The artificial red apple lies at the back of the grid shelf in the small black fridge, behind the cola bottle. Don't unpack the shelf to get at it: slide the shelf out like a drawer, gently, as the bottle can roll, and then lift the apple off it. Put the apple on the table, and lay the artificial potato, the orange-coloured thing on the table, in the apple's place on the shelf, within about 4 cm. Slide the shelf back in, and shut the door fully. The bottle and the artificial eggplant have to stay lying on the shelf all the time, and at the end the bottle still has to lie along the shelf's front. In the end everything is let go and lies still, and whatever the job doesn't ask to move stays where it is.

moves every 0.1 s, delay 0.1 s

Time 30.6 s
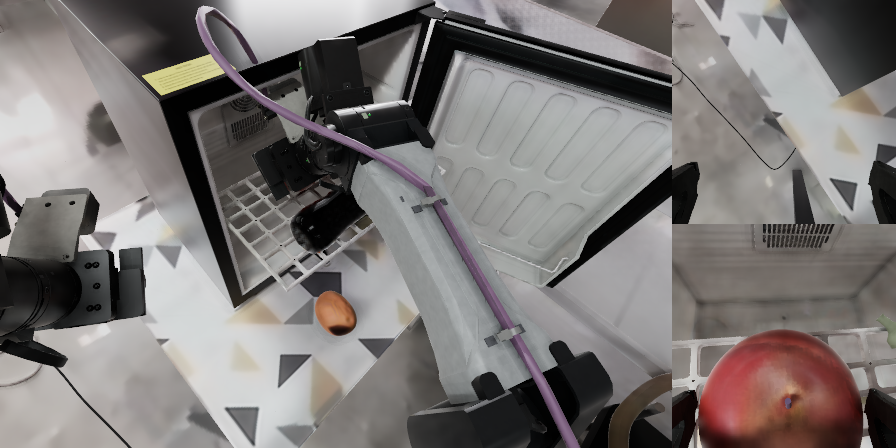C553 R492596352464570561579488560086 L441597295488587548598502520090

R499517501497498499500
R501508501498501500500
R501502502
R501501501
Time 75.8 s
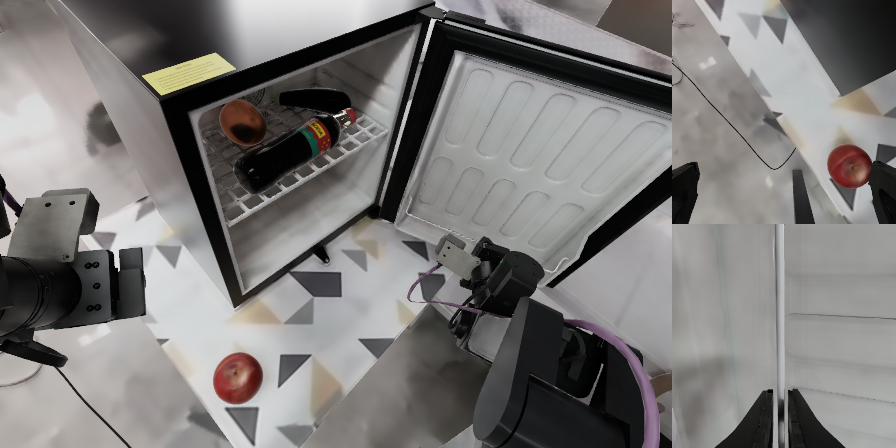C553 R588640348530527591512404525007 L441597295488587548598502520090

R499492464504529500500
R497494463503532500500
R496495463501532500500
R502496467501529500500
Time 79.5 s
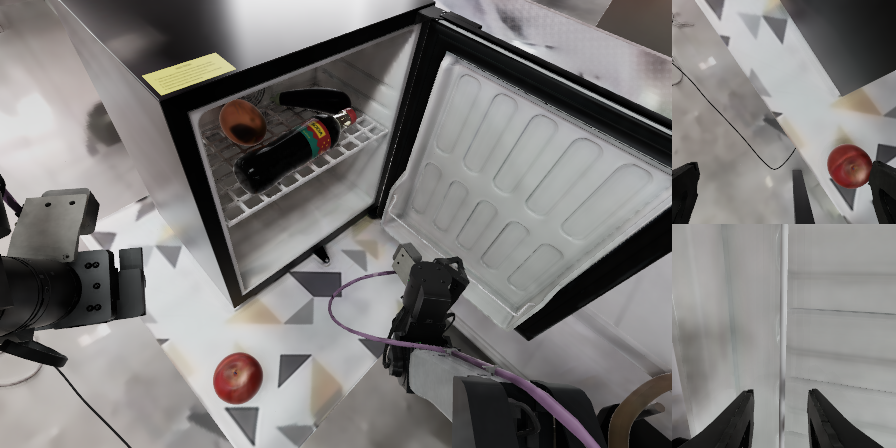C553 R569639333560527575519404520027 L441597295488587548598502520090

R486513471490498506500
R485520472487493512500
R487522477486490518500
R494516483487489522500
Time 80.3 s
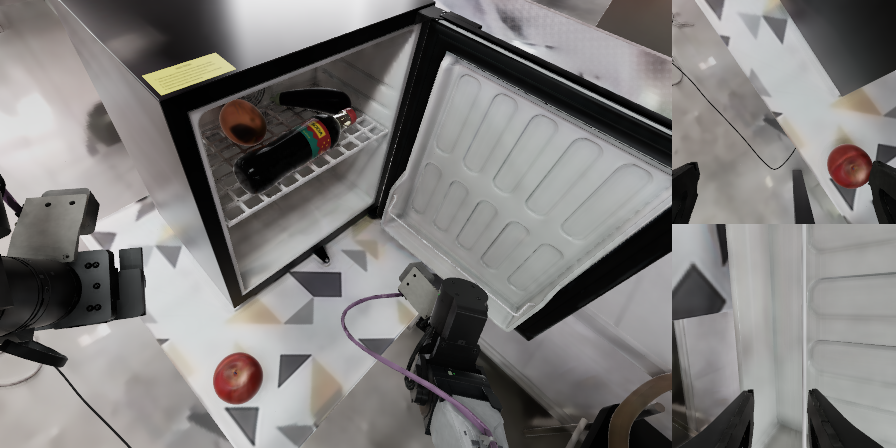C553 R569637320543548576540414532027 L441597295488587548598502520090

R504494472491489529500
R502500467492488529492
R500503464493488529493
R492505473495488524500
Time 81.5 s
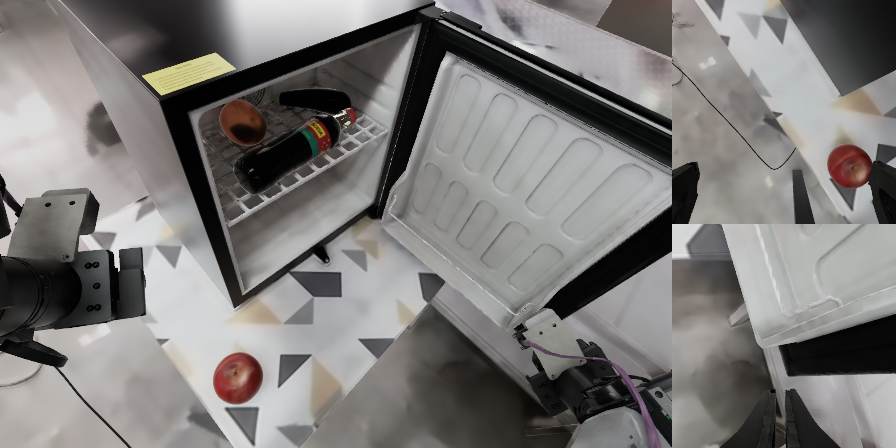C553 R596635295510566575579449534005 L441597295488587548598502520090

R517501498506497517500
R523504497506499520500
R526507498507500523495
R524506502508499525495
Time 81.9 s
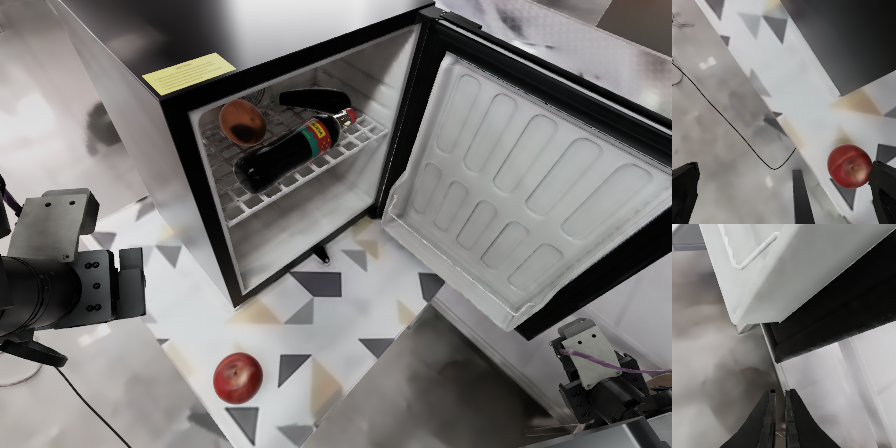C553 R606638294503564577585458532002 L441597295488587548598502520090

R514502505508498521500
R513504509508499523500
R512505512509499526500
R516507521509499530506
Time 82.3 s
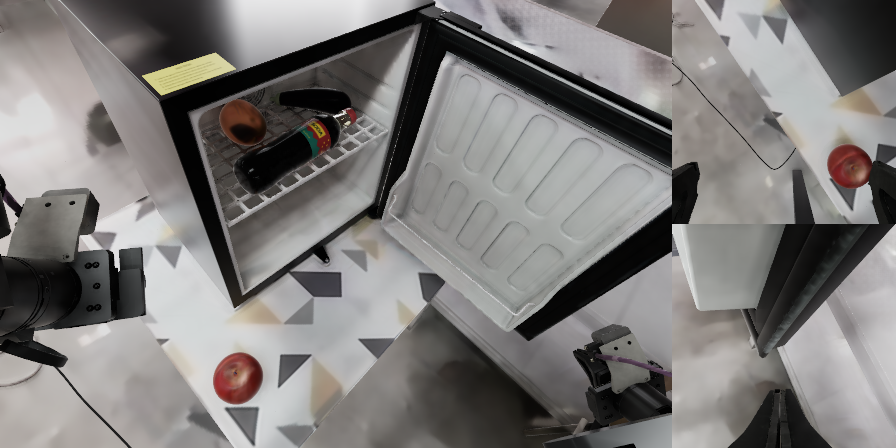C553 R617642295493560580590470531000 L441597295488587548598502520090

R513510526509500533500
R505508531509500535500
R502505536508500537500
R497504541508499538500
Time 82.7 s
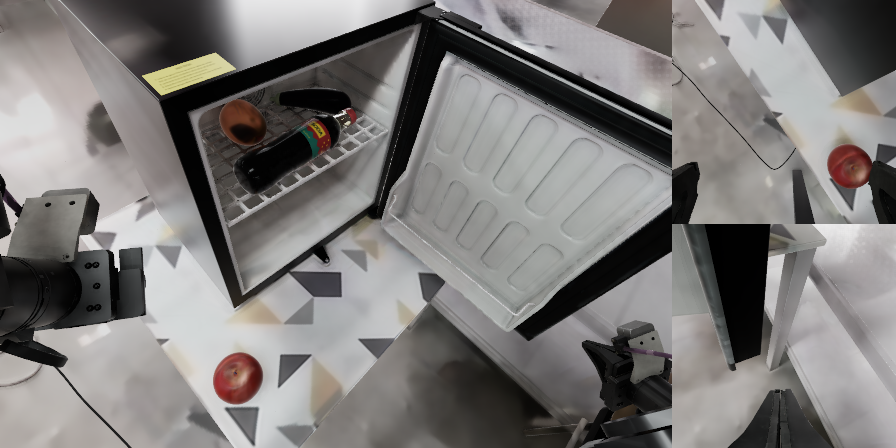C553 R626648302480552583595488530000 L441597295488587548598502520090

R493505543507499539500
R484505541505499539500
R480504539503499539500
R480498526502500532500
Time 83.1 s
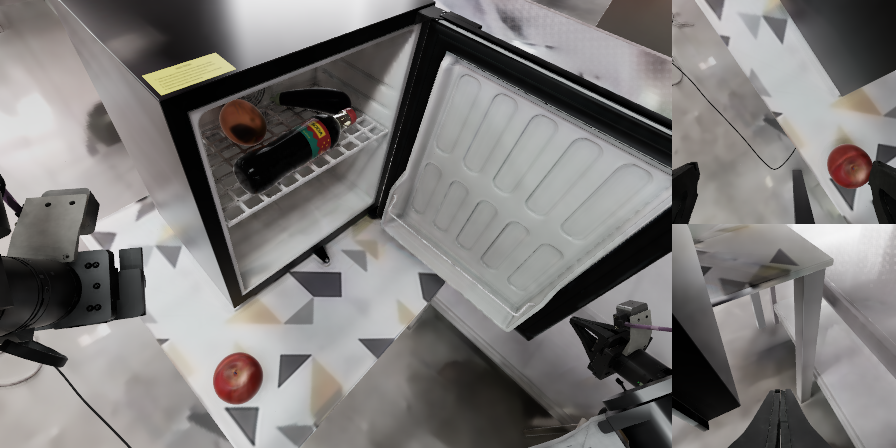C553 R628653315465540585594509534000 L441597295488587548598502520090

R478496521499499528500
R476495516498499525500
R479496514497499522500
R476500510497499521500
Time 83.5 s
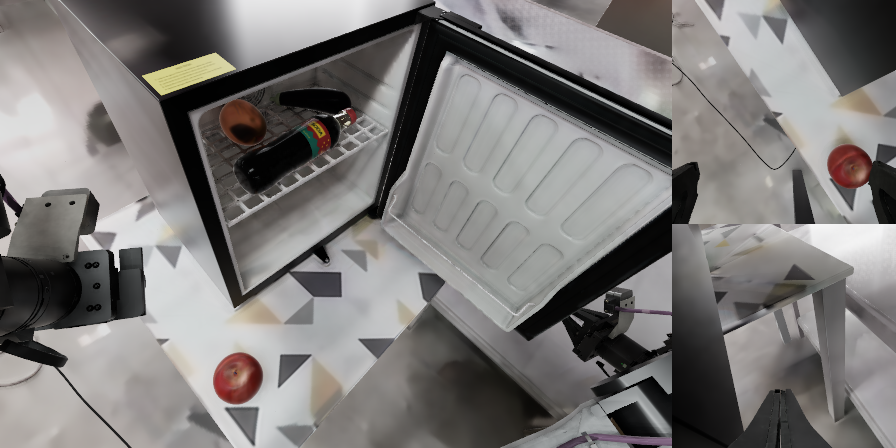C553 R624654322457534584590524536000 L441597295488587548598502520090

R478502505496499520500
R479502502496500519500
R480503501496500518500
R480503501496500517500
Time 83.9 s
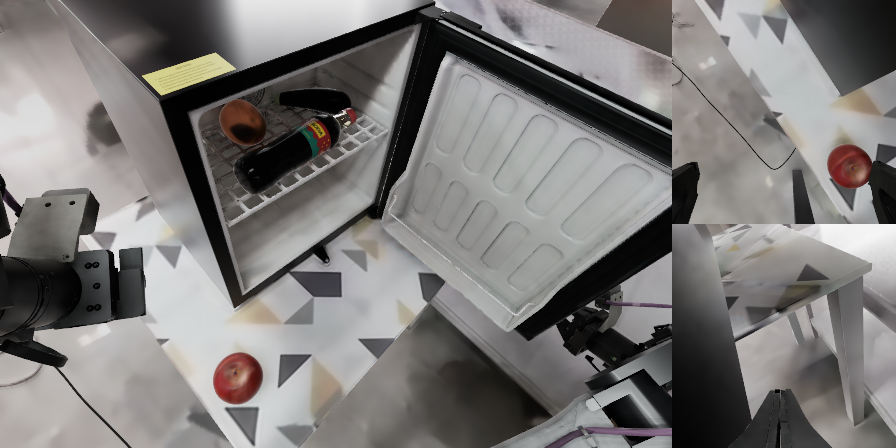C553 R621655324453532582587530538000 L441597295488587548598502520090

R480503501497500517500
R480500499497500517500
R480497498497501517500
R482497498497501515500
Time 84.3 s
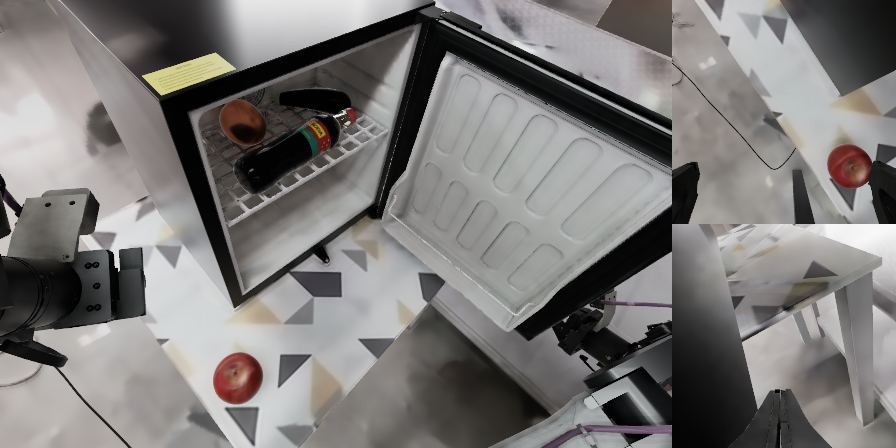C553 R619656324452532582586534538000 L441597295488587548598502520090

R484496499497501514500
R488493501498501512500
R490491502499501511500
R490491502499501511500
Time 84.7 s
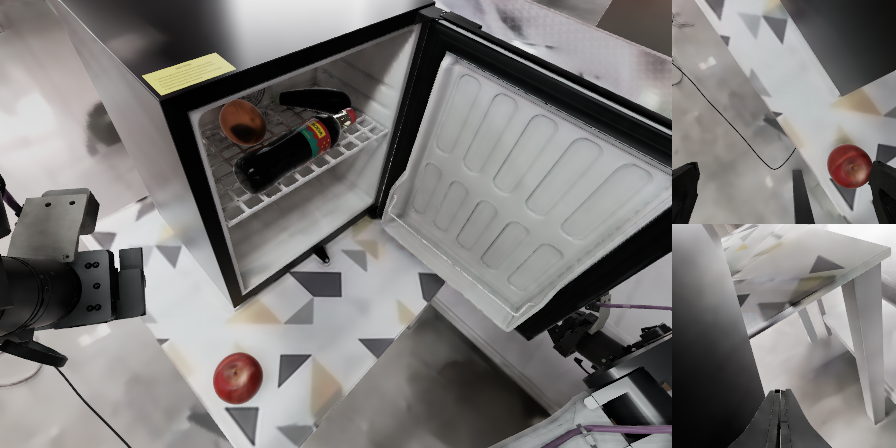C553 R617658324451531581585537537000 L441597295488587548598502520090

R490491501499501510500
R490492501499501510500
R492494500498500508500
R495495499498500506500
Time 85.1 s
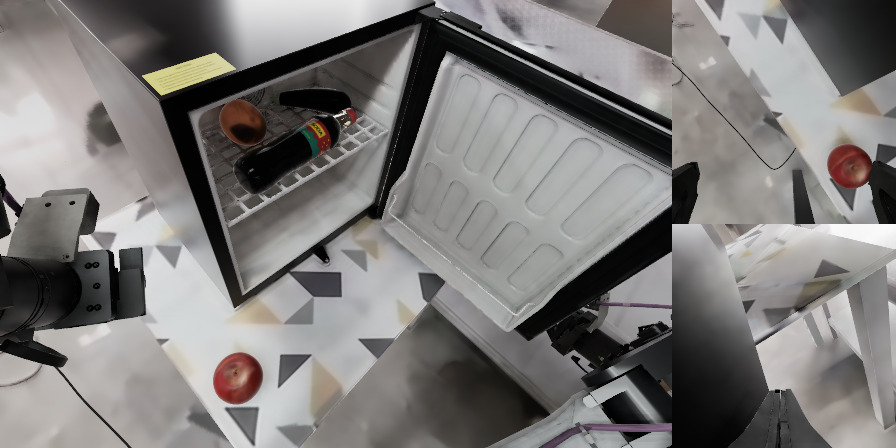C553 R615657324449528582583541537000 L441597295488587548598502520090

R497497499499500504500
hold
hold
R502501500
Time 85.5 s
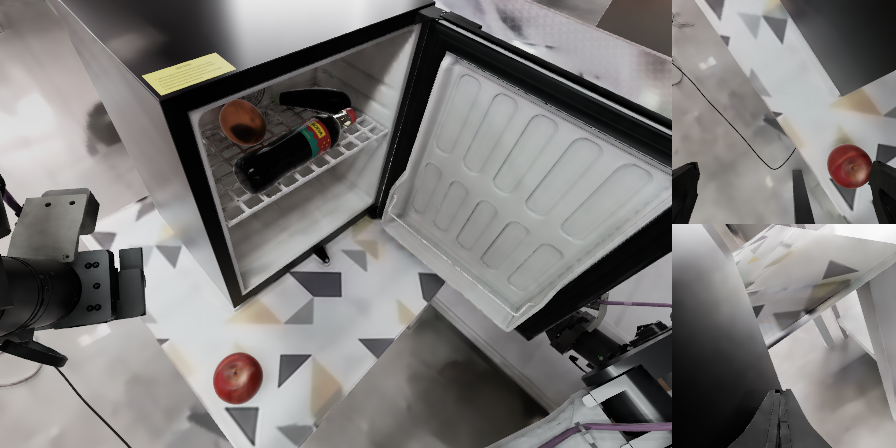C553 R614655324448526581581547536000 L441597295488587548598502520090

R503501500
R502502500
R501503499
R500504499
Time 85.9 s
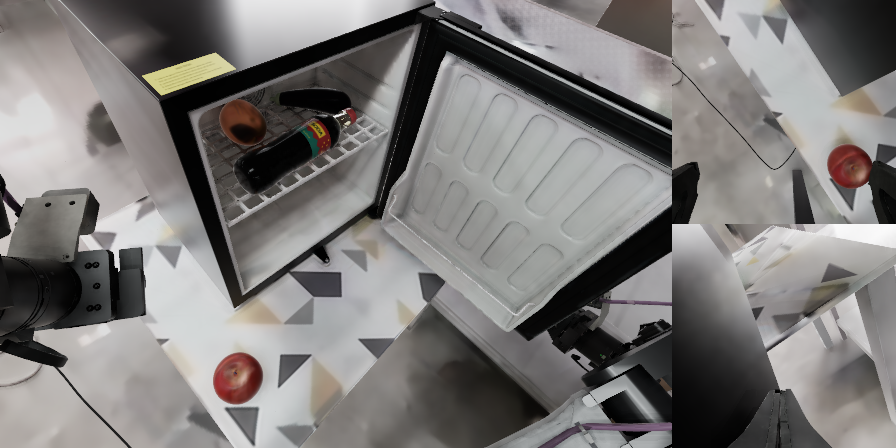C553 R614654324448527581581546536000 L441597295488587548598502520090

R500504499
R500504499
R500503499
R500502499
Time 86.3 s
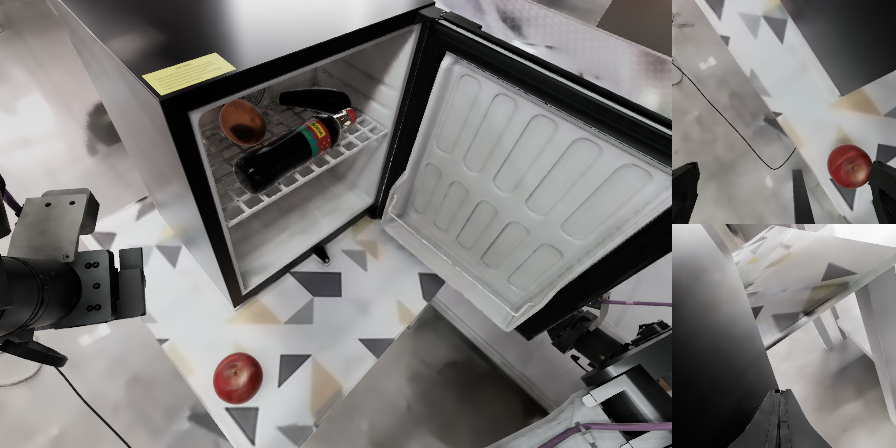C553 R614655324448526581581546537000 L441597295488587548598502520090

hold
hold
R492498491498499499500
R483495482496498498500
R472497473494497498500
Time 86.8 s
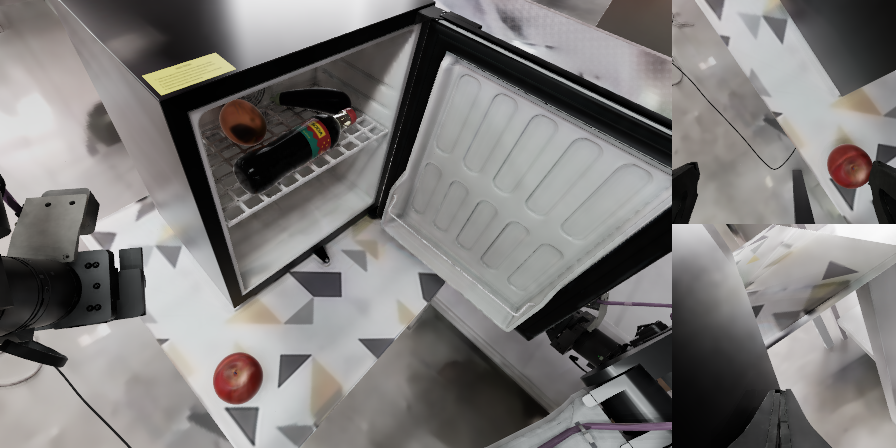C553 R613656324448526581580547537000 L441597295488587548598502520090

R469493469494496495500
R475490472496496492500
R474493473497496491500
R471497474496495491500
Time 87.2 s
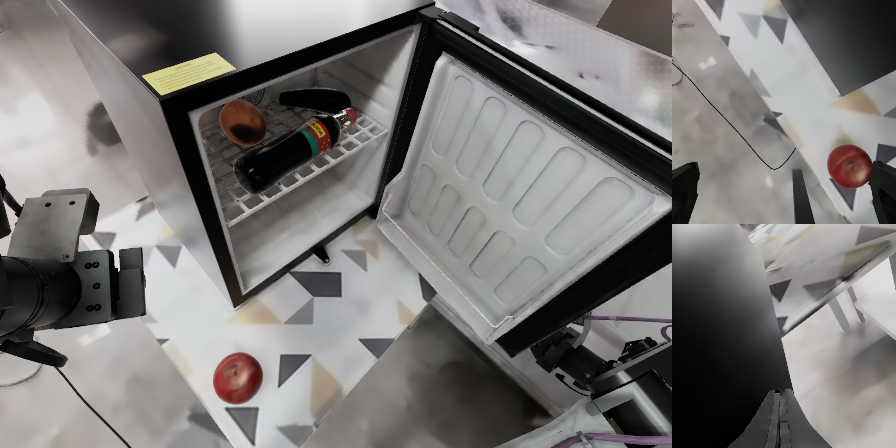C553 R602657315445529578578552535000 L441597295488587548598502520090

R466499473496495491500
R477498481497495491500
R476498484497495490500
R472498485497494490500
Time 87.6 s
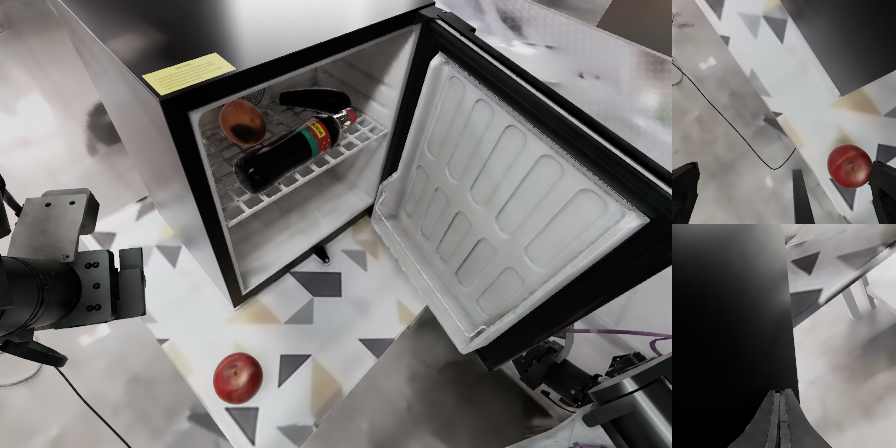C553 R592657308443534575577552536000 L441597295488587548598502520090

R462499483496494490500
R474497488497495491500
R473498491498495491500
R468500492497495492500
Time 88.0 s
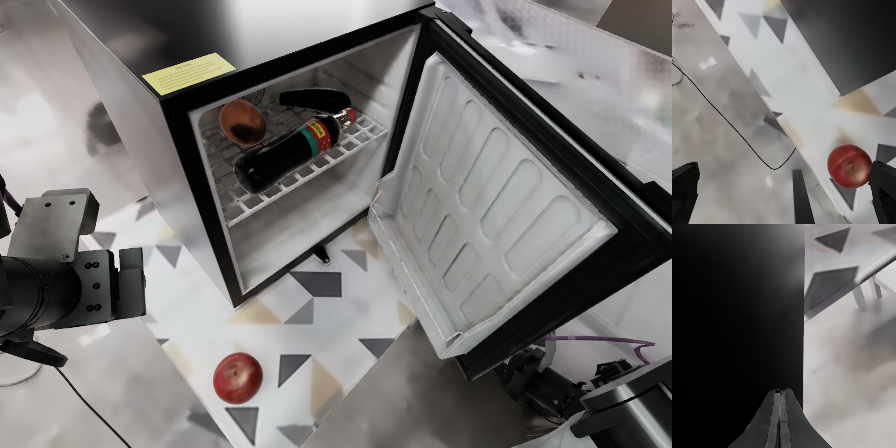C553 R582657303442538572578549538000 L441597295488587548598502520090

R457500490496494493500
R472499494497496493500
R473499497498496492500
R470500499499496492500
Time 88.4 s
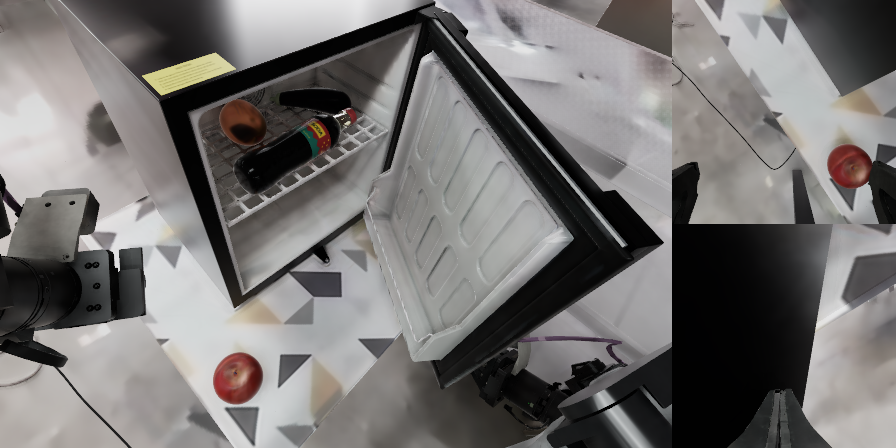C553 R570657301440542568578547541000 L441597295488587548598502520090

R459499498499495492500
R473498500499497493500
R476497504501497494500
R473496507502497496500
